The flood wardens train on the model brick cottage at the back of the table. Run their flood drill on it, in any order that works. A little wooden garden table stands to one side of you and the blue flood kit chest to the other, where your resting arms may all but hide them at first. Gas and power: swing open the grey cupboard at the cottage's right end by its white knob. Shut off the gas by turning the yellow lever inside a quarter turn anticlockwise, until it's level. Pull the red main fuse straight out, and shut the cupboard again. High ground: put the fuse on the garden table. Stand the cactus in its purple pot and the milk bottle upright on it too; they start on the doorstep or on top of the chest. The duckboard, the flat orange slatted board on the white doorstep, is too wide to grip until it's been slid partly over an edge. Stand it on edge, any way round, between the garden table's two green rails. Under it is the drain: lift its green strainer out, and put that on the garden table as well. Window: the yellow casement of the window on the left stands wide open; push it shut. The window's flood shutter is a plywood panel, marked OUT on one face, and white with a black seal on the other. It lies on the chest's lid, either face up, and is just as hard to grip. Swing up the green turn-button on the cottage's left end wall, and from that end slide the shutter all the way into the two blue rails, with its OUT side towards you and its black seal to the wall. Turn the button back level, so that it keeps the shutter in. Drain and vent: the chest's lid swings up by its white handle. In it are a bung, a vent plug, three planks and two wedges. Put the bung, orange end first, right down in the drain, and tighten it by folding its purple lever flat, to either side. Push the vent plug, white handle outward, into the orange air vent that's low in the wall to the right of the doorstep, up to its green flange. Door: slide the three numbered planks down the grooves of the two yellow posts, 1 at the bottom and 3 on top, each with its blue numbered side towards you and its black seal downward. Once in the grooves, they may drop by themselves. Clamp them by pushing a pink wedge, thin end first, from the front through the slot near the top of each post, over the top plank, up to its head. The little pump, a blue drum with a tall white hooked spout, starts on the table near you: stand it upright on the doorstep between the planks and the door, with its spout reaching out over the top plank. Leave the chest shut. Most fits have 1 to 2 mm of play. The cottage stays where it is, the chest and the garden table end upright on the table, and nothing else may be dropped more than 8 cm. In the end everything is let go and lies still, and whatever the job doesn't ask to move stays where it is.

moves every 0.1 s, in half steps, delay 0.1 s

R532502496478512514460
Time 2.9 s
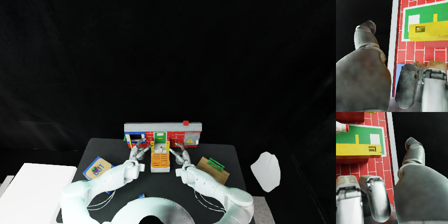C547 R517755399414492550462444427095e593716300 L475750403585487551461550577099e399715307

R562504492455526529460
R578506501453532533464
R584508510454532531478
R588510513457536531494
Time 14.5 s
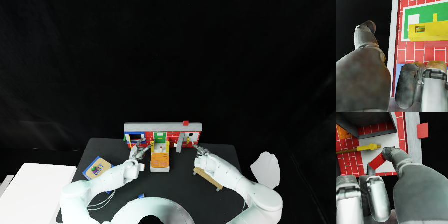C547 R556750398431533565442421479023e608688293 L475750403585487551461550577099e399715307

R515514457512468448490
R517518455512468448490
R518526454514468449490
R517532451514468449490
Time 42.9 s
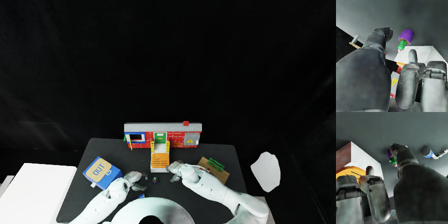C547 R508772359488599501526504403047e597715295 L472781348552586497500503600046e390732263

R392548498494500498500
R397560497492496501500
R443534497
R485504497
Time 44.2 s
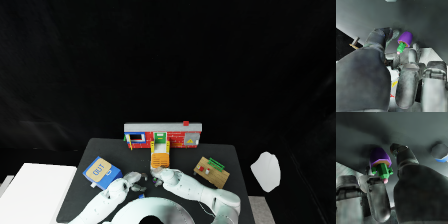C547 R489791359489599496526499404047e580726303 L472781348552586497500503600046e390732263

hold
R500500500502500501469
R500500500502500501469
R500500500500500500490
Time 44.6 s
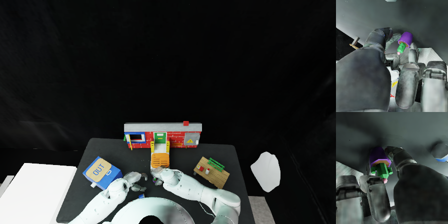C547 R489790359488599497526500404030e580726303 L472781348552586497500503600046e390732263

R500500500500500500490
R500500500500500500490
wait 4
R510464500499506502490
R523428499498512503490
R549410500496524509490
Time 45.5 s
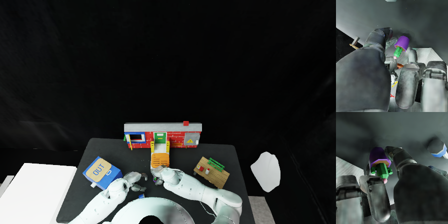C547 R491782359487599496522499402030e584724301 L472781348552586497500503600046e390732263

R569402499494534513490
R580404497494532513490
R581406493496528512490
R585408491498522510490
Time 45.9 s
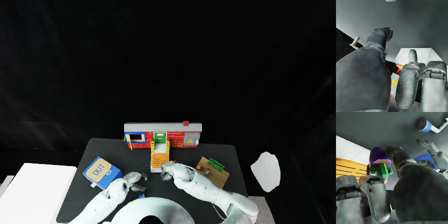C547 R507760358474597496500496400030e593724290 L472781348552586497500503600046e390732263

R586414485497520508490e430634380
R591416478501514506490e464578409
R610416472501512508490e537492430
R600426475506500502490
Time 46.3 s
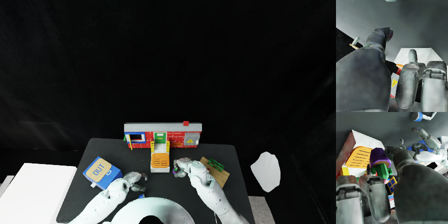C547 R526741354468595500490496401030e596730271 L472781348552586497500503600046e390732263

R602430476511492495490
R611450478514484488490e599358428
R616466481514476480490e582352421
R617504494511476474490
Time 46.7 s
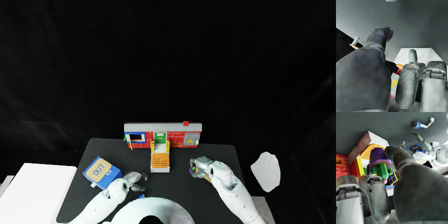C547 R551729349476597506503507400030e611712258 L472781348552586497500503600046e390732263

R613540503508480474490
R597566514502490480490
R583586524498498486490
R572598526495506494490
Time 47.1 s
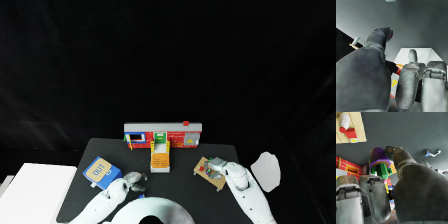C547 R572743352491599507514508401030e615704252 L472781348552586497500503600046e390732263

R562604526490512500490
R558604529489516505490
R557604530490520508490
R530556516495510504490
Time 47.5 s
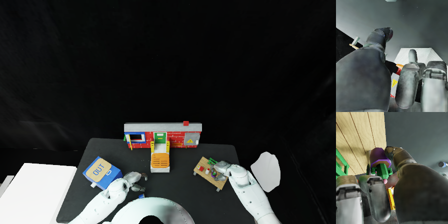C547 R586767358488599500501500400030e616702257 L472781348552586497500503600046e390732263

R502508504
hold
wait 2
R499508502
R499518502498500499490
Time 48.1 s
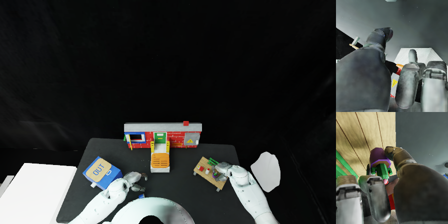C547 R586768359488599500501500400030e614705259 L472781348552586497500503600046e390732263

R500520500496500499490
R500520500
R500512500
R498502499
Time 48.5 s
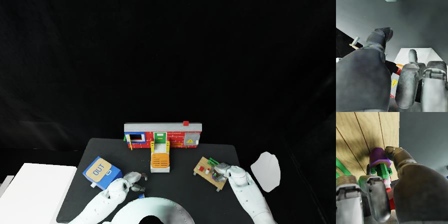C547 R586772359488599498501498400030e614708259 L472781348552586497500503600046e390732263

hold
hold
R500500500498500499522
R500500500498500499522
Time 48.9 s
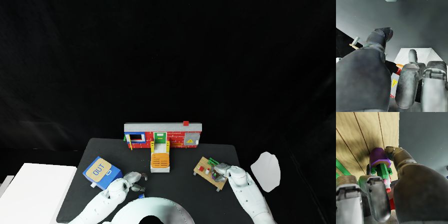C547 R586772359488599498501498400036e614708259 L472781348552586497500503600046e390732263

R500500500500500500513
hold
hold
hold
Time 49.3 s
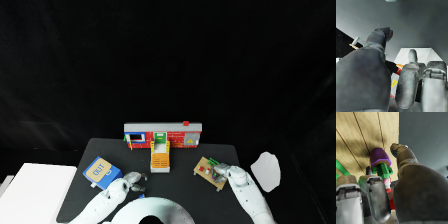C547 R586772359488599498501498400048e614707259 L472781348552586497500503600046e390732263

hold
R502482501
R504464501
R504454501498500499500
R504448501
R503470502
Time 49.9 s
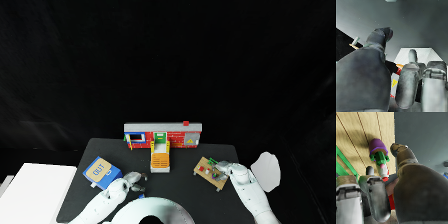C547 R587762359489599497501497400048e615704259 L472781348552586497500503600046e390732263

R502496501
hold
hold
hold
R478468500496512512481 L518464534505494503540
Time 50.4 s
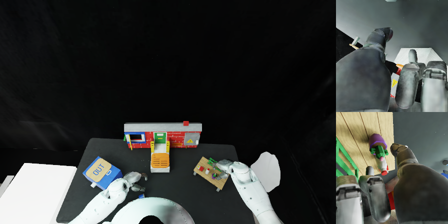C547 R587762359489599497501497400048e615703259 L472781348552586497500503600046e391733265

R457436499492524521481 L537430570510488507540
R438450498487532532494 L545438590507492505526
R421472498483540545500 L546458598502496501511
R417482500481540548500 L549478605497502498505
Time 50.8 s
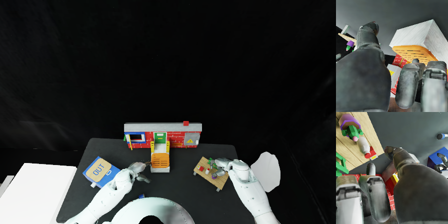C547 R574751359463593494478485404030e613709258 L480769366548588504493499600093e401737277

R418486501480538547500e475550504 L552494607492510494500
R419492504477538547500e481532506 L552502607488506496500
R421502505473538545500 L549508608486500500500
R418510506472538544500 L529502559493502500500e541474563
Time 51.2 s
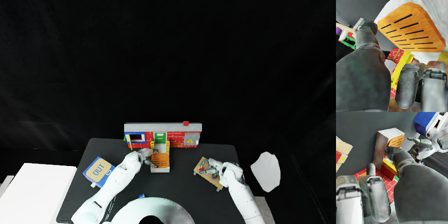C547 R556750360430572495461456419030e609717260 L490771390550587494496509600093e414736295

R418514506472540544500e533442523 L509494511e503488517
R422524507470542540500e536432532
R427532507469542537500
R422536507470542535500
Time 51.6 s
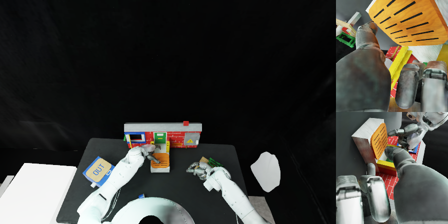C547 R538755361411545508458427446030e609716264 L492770392550587494497509600093e418734301

R418542506472544537500
R421546508474546538500
R419552507474546538500e456562518
R421554508475546539500e450560516
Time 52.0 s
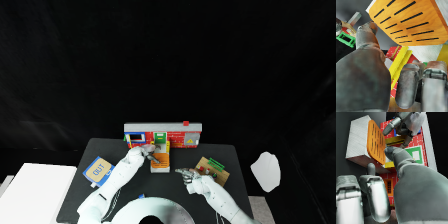C547 R520766363408523533469408477030e601726267 L492770392550587494497509600093e418734301

R425554509477546540500
R428556506479544544500
R432554506482542546500
R462528502490524525500e449536486
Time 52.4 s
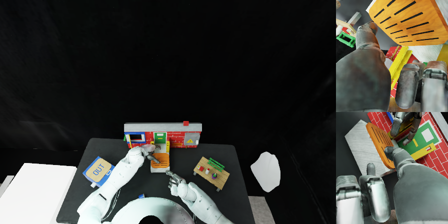C547 R505778365421501561497400499030e588740266 L492770392550587494497509600093e418734301

R488504499497504505500e497502505
hold
hold
hold
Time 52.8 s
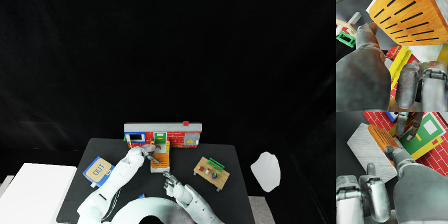C547 R503779364422500563499400500030e583743265 L492770392550587494498509600093e418734301

L502520497
L503538495
L501536496
L500526497
L501514484
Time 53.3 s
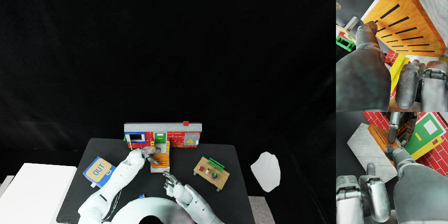C547 R503779364422500563499400500030e583743265 L492777391550587494498509600093e418735299

L502504470
L500502466
L498502464
L499504463
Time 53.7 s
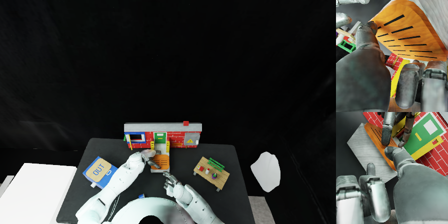C547 R503779364422500563499400500030e583743265 L492777384550586494498508600094e416737295

L499504463
L498492489
L497480515
L500486514
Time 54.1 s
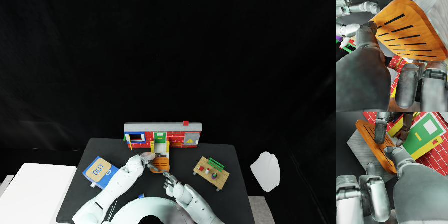C547 R503779364422500563499400500030e583743265 L492775381550587494498509600094e414738293

hold
hold
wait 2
R502502501 L490470493503492495500
R503502500 L481440489507486490500
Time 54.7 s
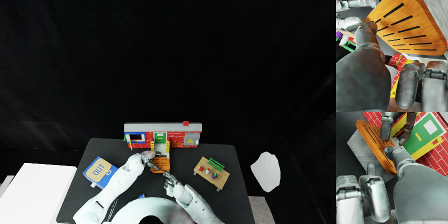C547 R503779365422501563499400500030e584743265 L492772381551586496495507600094e412737293

L445474498500498500500
L415514509491512509500
L445512508495508507500
L486502502
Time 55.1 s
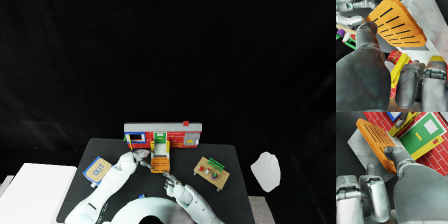C547 R504779364422501563499400500030e583743265 L480770382550587493497509600094e407735291

hold
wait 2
R483502517502502501500
R469504534
R468500529
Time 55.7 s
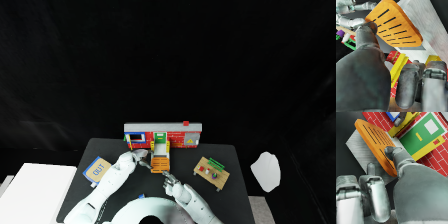C547 R500780368423500563500400499030e581744267 L480770381550587493498509600094e406735291

R473498520
R484500513
R491500506
R496500502
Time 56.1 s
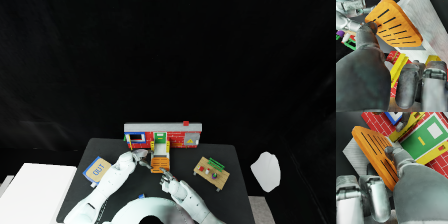C547 R497780371423500563500400500030e577746271 L480770381550587493497509600094e406735291

hold
R500500500
hold
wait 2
R500500500500500500470
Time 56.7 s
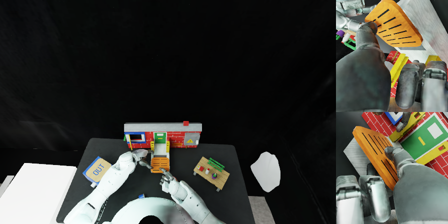C547 R497779371423500563500400499030e577746271 L480770381550587493497509600094e406735291

R500500500500500500470
hold
hold
hold
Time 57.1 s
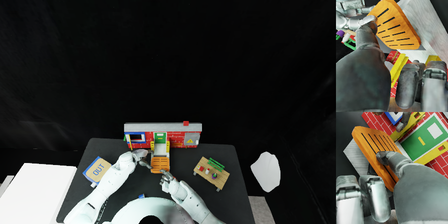C547 R497779371423500563500400499005e577746270 L480770381550587493497509600094e405736289

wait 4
R514468500502510497498 L486480471494490477460
R532436500505518493498 L471460441489478453460
R565428501510536490498 L449454437488468455460
R591428503514552483498 L435446442488460462460
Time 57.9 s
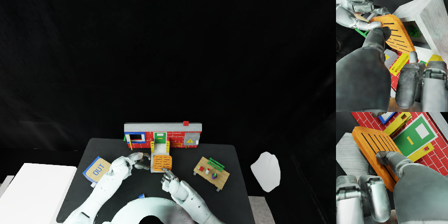C547 R505768371434500575494400496005e575747265 L474762372572570498486517597035e400737277

R596430499515544481498 L423448471483454471466
R614428494514544480498e397530403 L416454498478452480486e474488450
R619430493513532478498e456508437 L421468525475452480500e485490487
R615432493514520476498e519492467 L425484548475454480500
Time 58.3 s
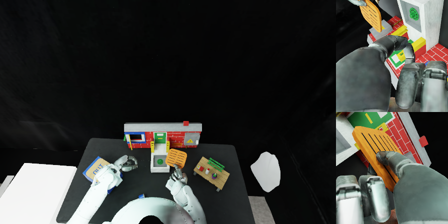C547 R527753370457499590477403488005e567750250 L456752371581556517457537582000e391732266

R605436493516502474498 L433496568477452477500
R603438492515490471498 L424508584478450482500
R606442491516478467498 L439512591487452481500e487458564
R605444493516468463498e618422468 L447514597493452478500
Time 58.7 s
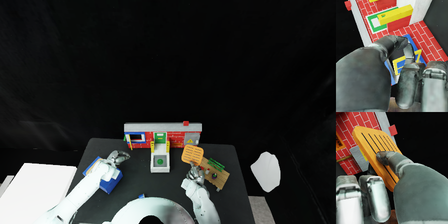C547 R551739369451498587458413474005e581743244 L442753388579546540439557555000e383720278

R598452496519460459498e620404474 L461522597500454476500
R593458497520456458498 L467526599504454476500
R586468499519458455498 L487514554503476485500e521504537
R578478503518458454498e565420509 L503500510e489474519
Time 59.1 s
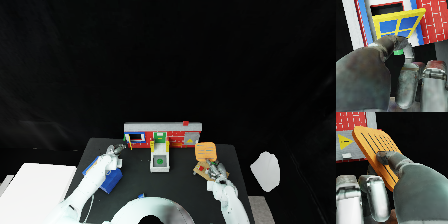C547 R572730368426507567445435447005e600726240 L435758406571533562436567537000e389724286

R571488506514462449498e558422521 L494496501
R566496507513468446498
R560510508510474444498
R556520510508480440498 Le490480510
